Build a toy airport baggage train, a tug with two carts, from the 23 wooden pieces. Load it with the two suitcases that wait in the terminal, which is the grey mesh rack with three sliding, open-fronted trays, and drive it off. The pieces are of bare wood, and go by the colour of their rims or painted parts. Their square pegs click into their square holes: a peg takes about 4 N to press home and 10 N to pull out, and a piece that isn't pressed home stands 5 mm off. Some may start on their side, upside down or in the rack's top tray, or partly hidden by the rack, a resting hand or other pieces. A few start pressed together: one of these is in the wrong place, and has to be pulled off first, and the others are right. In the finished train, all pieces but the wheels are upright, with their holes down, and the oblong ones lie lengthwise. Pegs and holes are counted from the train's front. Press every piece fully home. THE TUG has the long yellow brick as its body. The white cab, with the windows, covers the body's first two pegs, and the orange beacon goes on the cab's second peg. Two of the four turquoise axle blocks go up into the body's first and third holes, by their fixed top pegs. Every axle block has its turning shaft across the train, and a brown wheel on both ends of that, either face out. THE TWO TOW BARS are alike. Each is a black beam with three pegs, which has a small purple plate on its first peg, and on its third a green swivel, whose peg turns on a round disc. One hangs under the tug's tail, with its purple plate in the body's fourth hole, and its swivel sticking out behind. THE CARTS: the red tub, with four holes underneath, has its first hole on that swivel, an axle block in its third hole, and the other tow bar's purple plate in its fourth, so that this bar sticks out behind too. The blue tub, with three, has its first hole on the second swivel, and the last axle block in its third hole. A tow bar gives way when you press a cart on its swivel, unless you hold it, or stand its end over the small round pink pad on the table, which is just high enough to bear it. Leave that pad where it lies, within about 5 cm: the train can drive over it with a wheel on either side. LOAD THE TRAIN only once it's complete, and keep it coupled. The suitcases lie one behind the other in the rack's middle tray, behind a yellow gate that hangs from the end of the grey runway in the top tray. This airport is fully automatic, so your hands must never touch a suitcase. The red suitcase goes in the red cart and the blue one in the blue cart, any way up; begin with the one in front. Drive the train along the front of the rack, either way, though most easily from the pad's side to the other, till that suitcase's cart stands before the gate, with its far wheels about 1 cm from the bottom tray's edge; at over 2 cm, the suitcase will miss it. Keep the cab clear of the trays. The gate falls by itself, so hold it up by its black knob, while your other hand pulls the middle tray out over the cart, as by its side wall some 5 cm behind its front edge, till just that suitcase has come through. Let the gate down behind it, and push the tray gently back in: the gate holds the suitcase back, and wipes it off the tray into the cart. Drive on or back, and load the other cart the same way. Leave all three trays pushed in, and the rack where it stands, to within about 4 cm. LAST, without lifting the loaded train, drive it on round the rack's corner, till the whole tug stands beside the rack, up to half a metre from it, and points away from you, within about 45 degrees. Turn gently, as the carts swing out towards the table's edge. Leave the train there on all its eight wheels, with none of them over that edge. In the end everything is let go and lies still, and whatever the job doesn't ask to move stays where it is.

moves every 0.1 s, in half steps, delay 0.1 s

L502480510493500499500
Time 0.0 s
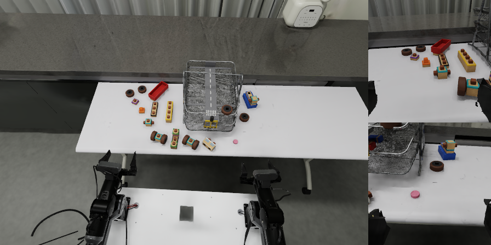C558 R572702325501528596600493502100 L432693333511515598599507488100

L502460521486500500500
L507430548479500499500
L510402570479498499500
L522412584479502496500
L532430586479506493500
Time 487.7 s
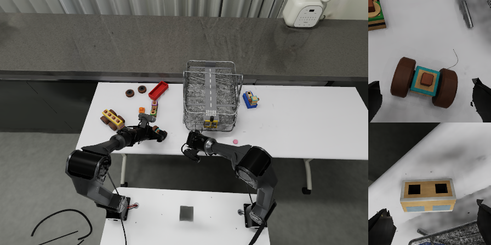C558 R525723357533587537427499568085 L462718372537576553590483461090

R510532510 L499502501497492494500
R510530510500502497500 L497502503498492496500
R509528505 L497502503498494496500
R506522503 L499502504498494496500
R506520503 L499502501498492496500
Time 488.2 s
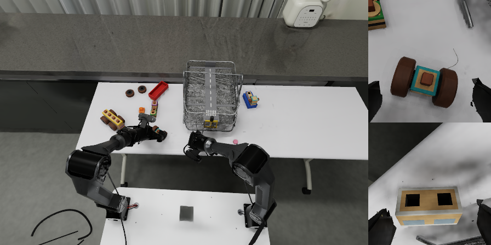C558 R527728359534587537427500568085 L462719372537576553591483461090

R507520504 L499502501497492494500
R509522505 L497502503497492494500
R507522504 L497504503497492497500
R504516501 L499504501497494497500
R504510498 L497502503498494496500
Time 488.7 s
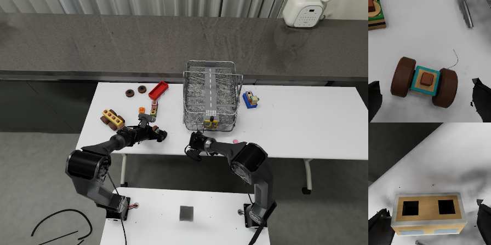C558 R528731360534586537426500568085 L462719372537576553591483461090

R503508497 L499502504498494496500
R503508497 L499502504498494496500
R503506497 L499502504498492496500
R503506497 L499502504498492496500
R503506497 L499502504497492494500
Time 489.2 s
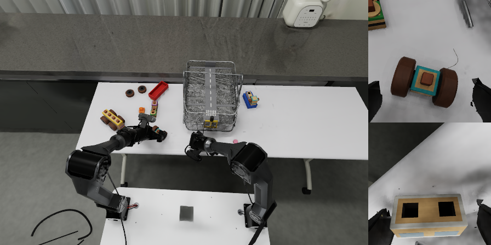C558 R528731360534586537426500568085 L462718372537576553591483461090

R503506497 L497502503497492494500
R503506497 L497502503498492496500
R503506497 L499504501497494497500
R503504497 L497504503497494497500
L497502503498492496500
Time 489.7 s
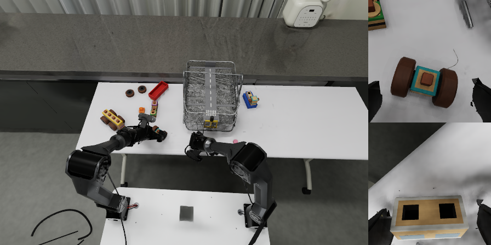C558 R528732360534586537427500568085 L462719372537576553591483461090

L499502504498492496500
L499502504498492496500
L497502503498492496500
L497502503498492496500
L497504503497494497500
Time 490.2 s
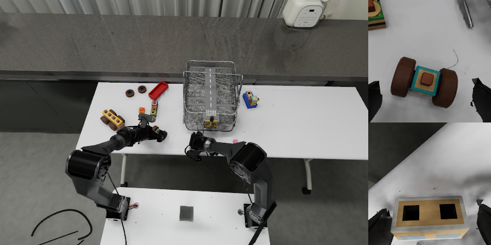C558 R528732360534586537427500569085 L462718372537576553591483461090

L497504503496494496500
L497502503498492496500
L499502504498492496500
L499502504498494496500
L497502503498492496500
